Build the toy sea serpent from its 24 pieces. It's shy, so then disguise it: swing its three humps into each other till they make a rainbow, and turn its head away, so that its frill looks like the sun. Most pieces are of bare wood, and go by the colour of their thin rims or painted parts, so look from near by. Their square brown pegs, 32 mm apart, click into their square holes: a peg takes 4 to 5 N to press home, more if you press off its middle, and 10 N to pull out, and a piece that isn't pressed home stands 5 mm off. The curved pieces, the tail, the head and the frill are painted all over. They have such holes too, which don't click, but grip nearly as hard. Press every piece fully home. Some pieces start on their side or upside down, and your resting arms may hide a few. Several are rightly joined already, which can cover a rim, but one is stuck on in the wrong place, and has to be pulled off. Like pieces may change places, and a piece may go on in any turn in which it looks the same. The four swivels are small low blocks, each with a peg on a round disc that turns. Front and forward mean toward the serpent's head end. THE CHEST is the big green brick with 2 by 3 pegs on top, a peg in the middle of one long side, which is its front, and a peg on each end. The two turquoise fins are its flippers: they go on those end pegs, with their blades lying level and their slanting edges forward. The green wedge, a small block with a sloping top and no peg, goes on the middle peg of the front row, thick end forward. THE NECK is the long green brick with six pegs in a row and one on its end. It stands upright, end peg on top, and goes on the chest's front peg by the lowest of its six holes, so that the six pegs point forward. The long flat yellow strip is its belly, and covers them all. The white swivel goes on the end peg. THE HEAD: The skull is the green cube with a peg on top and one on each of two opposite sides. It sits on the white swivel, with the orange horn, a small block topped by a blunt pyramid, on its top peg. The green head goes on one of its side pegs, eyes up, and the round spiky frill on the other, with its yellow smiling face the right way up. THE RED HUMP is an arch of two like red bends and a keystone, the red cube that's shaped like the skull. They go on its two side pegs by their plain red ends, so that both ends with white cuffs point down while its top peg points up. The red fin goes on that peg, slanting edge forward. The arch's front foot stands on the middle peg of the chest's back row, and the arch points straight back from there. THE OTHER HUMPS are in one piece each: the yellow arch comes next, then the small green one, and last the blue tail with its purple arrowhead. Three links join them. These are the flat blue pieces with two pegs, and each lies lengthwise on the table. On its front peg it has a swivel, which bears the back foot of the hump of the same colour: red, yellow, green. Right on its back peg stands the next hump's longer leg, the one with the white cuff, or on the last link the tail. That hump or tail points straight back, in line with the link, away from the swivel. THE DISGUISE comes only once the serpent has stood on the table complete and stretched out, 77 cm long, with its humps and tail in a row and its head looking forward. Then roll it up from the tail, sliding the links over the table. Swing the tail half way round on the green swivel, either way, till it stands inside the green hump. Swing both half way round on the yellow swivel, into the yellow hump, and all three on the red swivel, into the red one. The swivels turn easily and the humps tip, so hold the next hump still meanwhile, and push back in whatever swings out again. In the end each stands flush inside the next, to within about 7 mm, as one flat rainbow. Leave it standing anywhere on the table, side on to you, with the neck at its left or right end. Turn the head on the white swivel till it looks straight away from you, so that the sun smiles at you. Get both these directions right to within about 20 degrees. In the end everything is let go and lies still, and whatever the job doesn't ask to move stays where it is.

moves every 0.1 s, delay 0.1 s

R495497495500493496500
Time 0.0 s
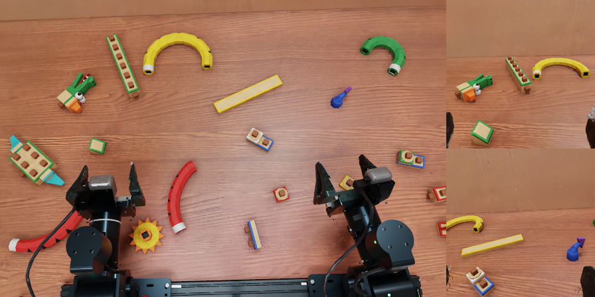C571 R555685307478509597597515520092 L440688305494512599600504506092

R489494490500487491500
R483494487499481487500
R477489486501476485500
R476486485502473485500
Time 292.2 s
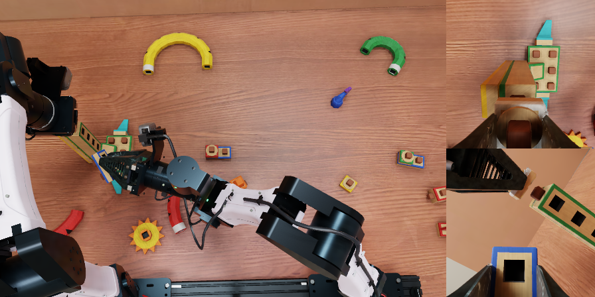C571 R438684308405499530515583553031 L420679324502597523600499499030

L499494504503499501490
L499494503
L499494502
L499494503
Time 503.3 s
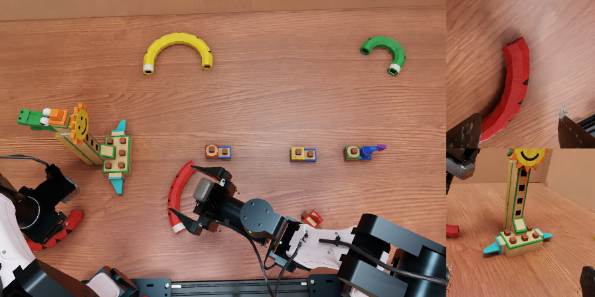C571 R476693296413513547546487588092 L406709280502600502580499439054

L500522493495507499500
L501518493496505499500
L501515494497504499500
L497506498498503501500
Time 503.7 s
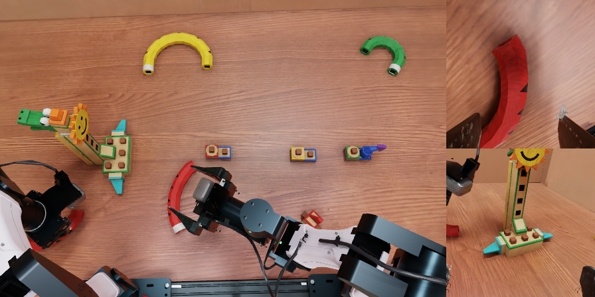C571 R476693296413513547546487588092 L406716279502600500576499435054

L493498503500503502500
L494496503500503502500
L494497502499503502500
L494497502
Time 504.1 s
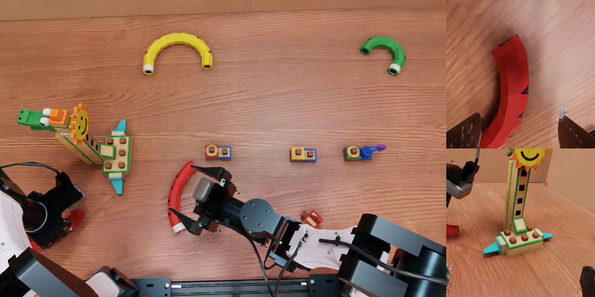C571 R476693296413513547546487588092 L406717279501600500576499435054

L494497502
L495497503
L495497503
L495496503
L495496503
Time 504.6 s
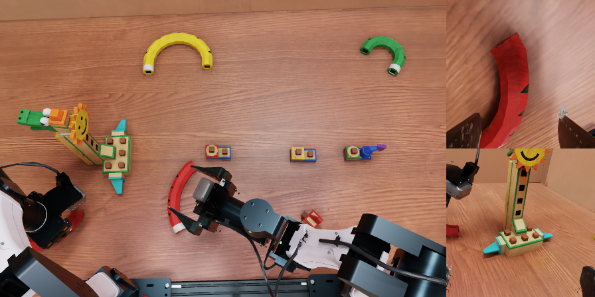C571 R476693296413513547546487588092 L406717279501600499575499434054

L495496503
L496497503
L496497503
L496497503
L496497503
L498508501499502500500
L501519498499503499500
L504527495498503498500
L510531490497503497500
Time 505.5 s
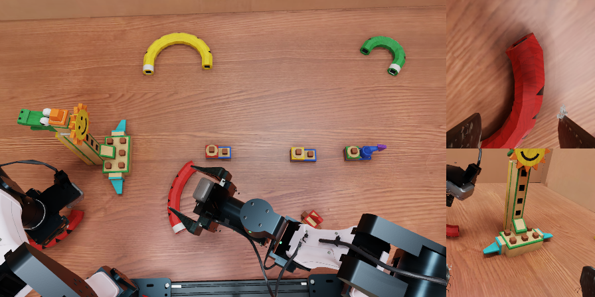C571 R476693296413513547546487588092 L403720281498600501574502433054

L510523490497502497500
L509520491497501497500
L507519492497501497500
L508520492497501497500
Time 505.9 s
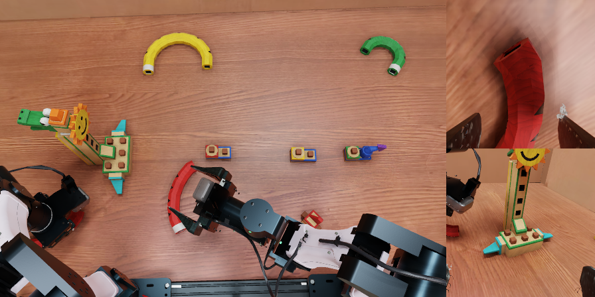C571 R476693296413513547546487588092 L404725281499600501573502431054

L508519491497500497500
L508516492497500497500
L508515492497500497500
L507513492498500498500
